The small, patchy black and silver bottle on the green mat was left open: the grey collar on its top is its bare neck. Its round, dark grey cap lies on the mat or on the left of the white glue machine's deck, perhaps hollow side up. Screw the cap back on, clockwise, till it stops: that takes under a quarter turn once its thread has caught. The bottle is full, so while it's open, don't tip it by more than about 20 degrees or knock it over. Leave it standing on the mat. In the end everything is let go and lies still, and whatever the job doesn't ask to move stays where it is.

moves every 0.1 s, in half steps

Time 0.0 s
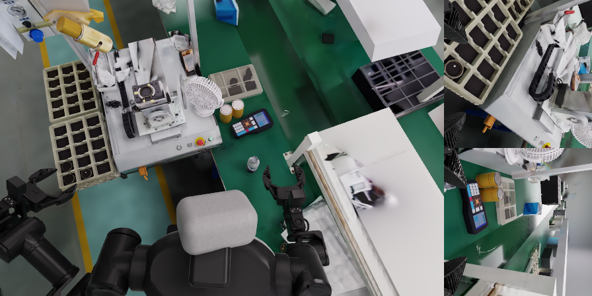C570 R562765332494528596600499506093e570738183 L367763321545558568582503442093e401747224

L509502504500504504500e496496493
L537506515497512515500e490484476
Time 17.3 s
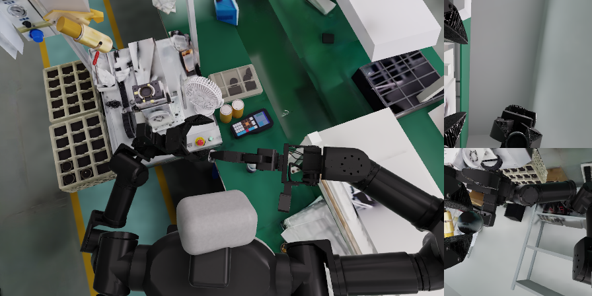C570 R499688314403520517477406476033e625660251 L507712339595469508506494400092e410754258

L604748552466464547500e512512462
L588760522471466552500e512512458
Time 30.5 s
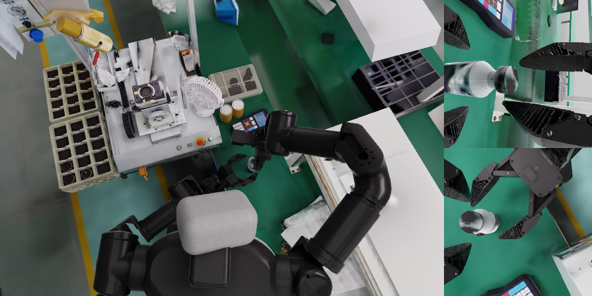C570 R542785339491600501517501598059e594666298 L542803340581534548551500414079e423759257

R502424499 L443458464
R502412504 L434452460
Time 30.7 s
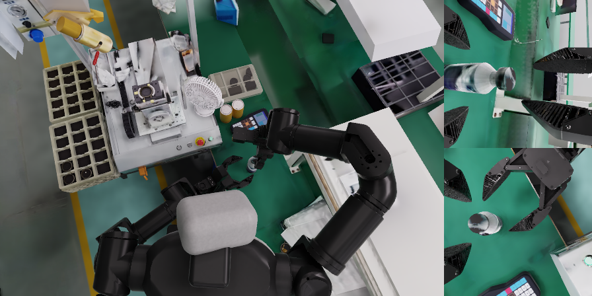C570 R542779339491600501517501598059e595663296 L537800338581535548551500414079e419758254

R502412504 L435450462
R500434504 L453462470
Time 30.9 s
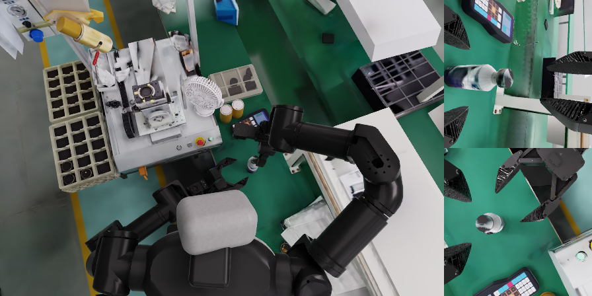C570 R543769339491600501517501599059e596658293 L530794334581534548551500414079e410755251

R499456503 L467476481
R501482497 L485492490
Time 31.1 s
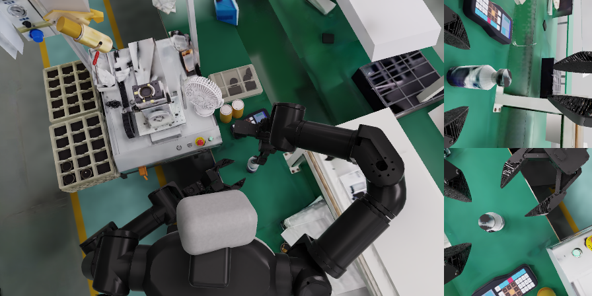C570 R543766340491600502517500599059e596656292 L527792332581534548551500414079e408754249

R499492498 L494500497
hold
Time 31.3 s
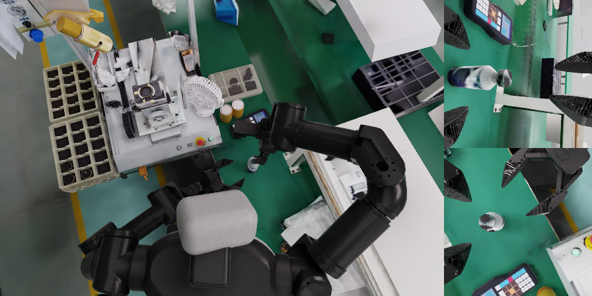C570 R543766340491600502517500599059e596656292 L527791332581534548551500414079e407754249

hold
hold
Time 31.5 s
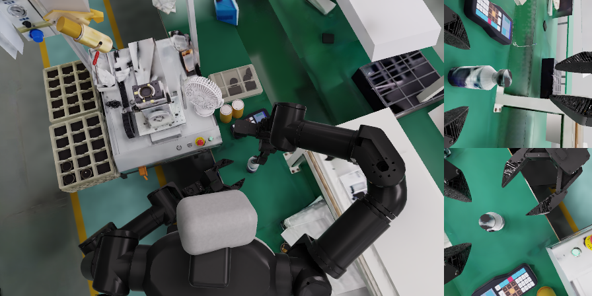C570 R543766340491600502517500599059e596656292 L527792332581534548551500414079e407754249

hold
hold
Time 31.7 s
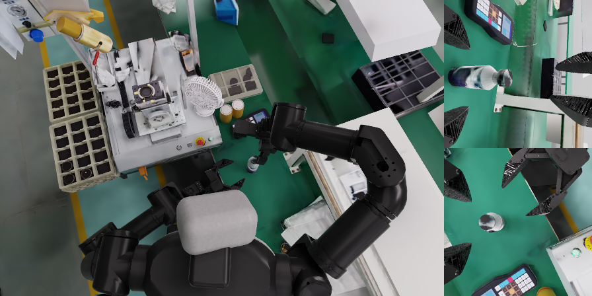C570 R543765339491600501517500599059e596656292 L527792332581535548551500414079e407754249

hold
hold
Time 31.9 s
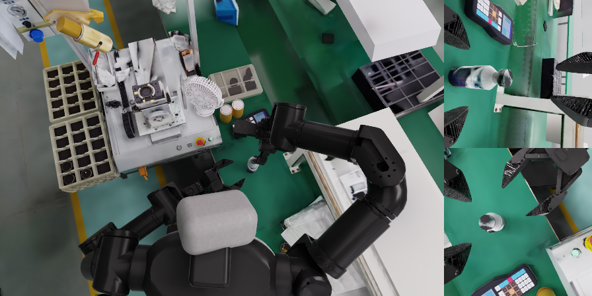C570 R543765339490600501517500599059e596655292 L527792332581535548551500414079e407754249

hold
hold
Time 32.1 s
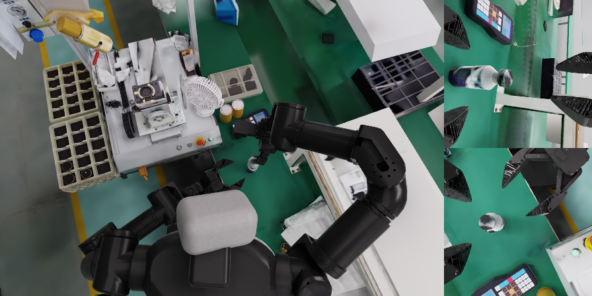C570 R543765339490600501517500599059e596655292 L527792332581535548551500414079e407754249

hold
hold
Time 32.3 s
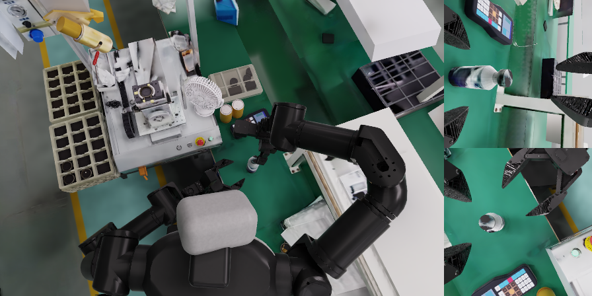C570 R543765339490600501517500599059e596655292 L527792332581535548551500414079e407754249

done
